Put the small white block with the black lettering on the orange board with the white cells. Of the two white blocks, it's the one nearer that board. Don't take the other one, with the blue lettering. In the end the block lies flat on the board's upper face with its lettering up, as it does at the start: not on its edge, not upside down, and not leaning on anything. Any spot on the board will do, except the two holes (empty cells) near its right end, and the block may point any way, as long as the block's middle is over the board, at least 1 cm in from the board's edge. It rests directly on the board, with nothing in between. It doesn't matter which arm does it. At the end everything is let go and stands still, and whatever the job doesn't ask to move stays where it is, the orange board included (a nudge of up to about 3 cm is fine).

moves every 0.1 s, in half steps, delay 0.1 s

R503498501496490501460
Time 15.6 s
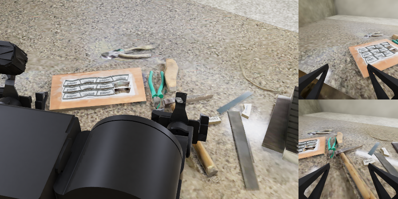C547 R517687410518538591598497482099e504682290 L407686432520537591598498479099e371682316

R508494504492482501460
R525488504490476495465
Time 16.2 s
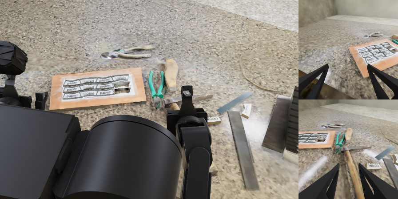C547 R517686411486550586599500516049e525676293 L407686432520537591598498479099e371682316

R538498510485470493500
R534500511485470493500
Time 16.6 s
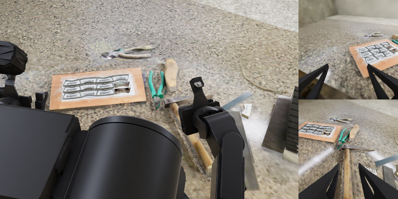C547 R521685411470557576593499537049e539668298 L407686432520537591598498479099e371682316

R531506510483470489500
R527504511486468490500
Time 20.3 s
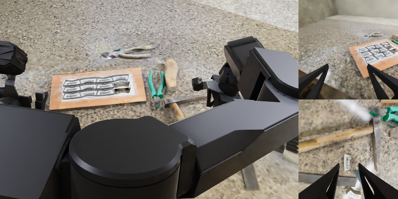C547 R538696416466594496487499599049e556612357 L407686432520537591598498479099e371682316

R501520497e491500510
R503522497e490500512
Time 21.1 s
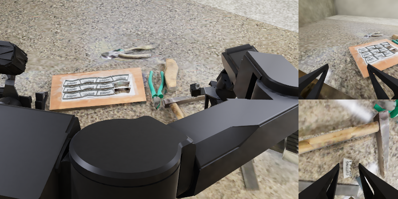C547 R537700416465594496488500599049e554613360 L407686432520537591598498479099e371682316

R507510495
R505510496
R505510496
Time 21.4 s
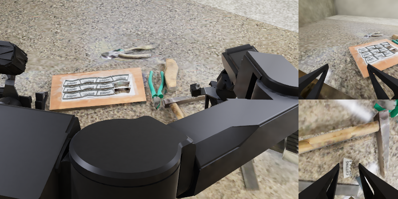C547 R538700416466594496488500599049e554613360 L407686432520537591598498479099e371682316

R502508495
R501506496
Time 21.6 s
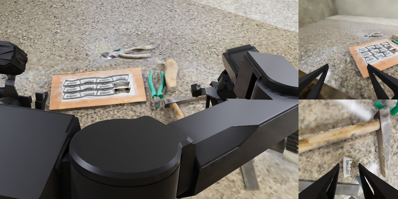C547 R538701416466594496489500599049e554613360 L407686432520537591598498479099e371682316

hold
hold
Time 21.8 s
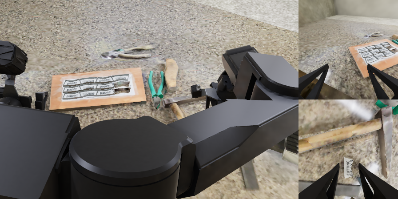C547 R538701416466594496489501599049e554613360 L407686432520537591598498479099e371682316

hold
hold
R500502500500500500460
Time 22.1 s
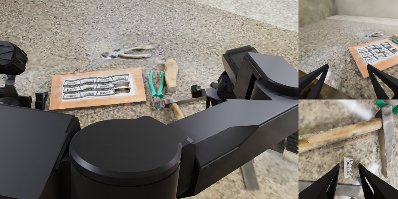C547 R538701416466594496489501599049e554613360 L407686432520537591598498479099e371682316

R500500500500500500460
R500500500500500500465
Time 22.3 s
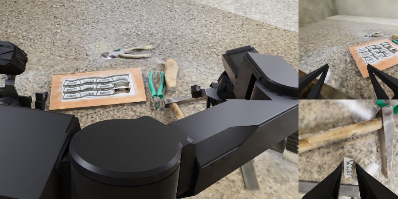C547 R538701416466594495489501599028e554613360 L407686432520537591598498479099e371682316

R500500500501498502479
R500500500501500502479
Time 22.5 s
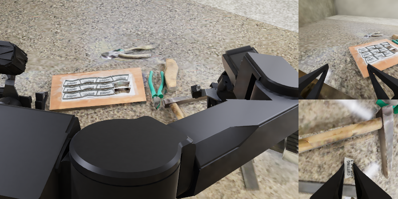C547 R538701416466594495489501599022e554613360 L407686432520537591598498479099e371682316

R502500499499500498479
R496480501500504500490
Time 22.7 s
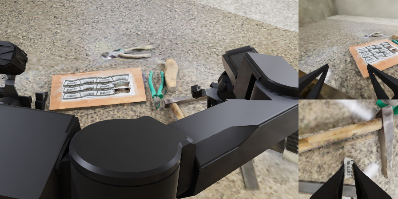C547 R538701416466594496488500599022e554613360 L407686432520537591598498479099e371682316

R492458503501508502490
R468436518504510505490
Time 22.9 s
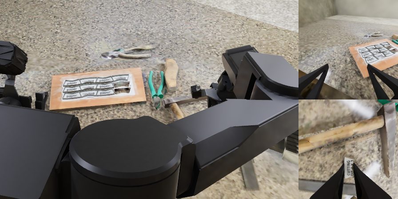C547 R538701415468594494491503600022e554613359 L407686432520537591598498479099e371682316

R453424528506512504490
R435434537508510505490
